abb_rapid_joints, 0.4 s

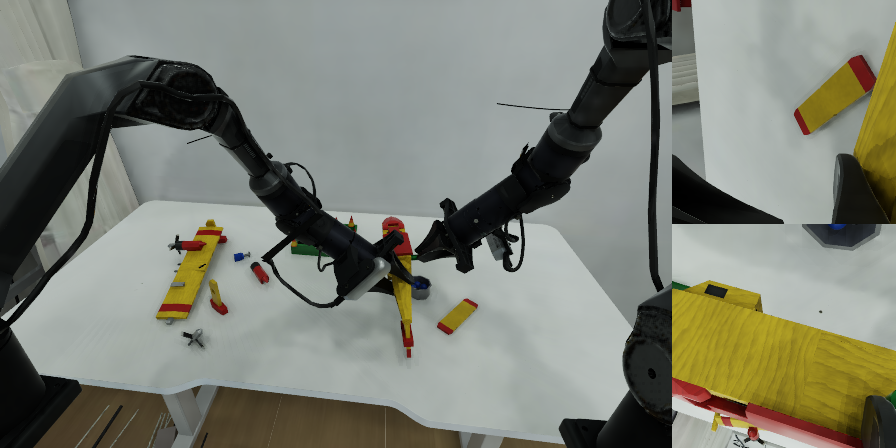R joints 0 120 -52 74 39 15, 349 -162 134, 18 61 -77, -95 -9 -29, 10. L joints -39 137 -75 76 -36 51, 301 -120 99, 3 -79 -61, -5 61 -79, 30. Camera -175 -57 511, 85 9 -52, 11 -99 0
T_ROB_R: MoveAbsJ [0.0,120.0,-52.2,73.8,39.5,15.0], vmax, fine, tool0;
T_ROB_R: g_MoveTo 9.5;
T_ROB_L: MoveAbsJ [-38.6,137.4,-75.3,76.0,-35.7,50.6], vmax, fine, tool0;
T_ROB_L: g_MoveTo 30.1;

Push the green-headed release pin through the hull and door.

T_ROB_R: MoveAbsJ [-0.1,120.7,-52.6,74.0,40.0,15.0], vmax, fine, tool0;
T_ROB_R: g_MoveTo 6.0;
T_ROB_L: MoveAbsJ [-38.7,137.4,-75.2,75.7,-35.8,51.0], vmax, fine, tool0;
T_ROB_L: g_MoveTo 0.0;
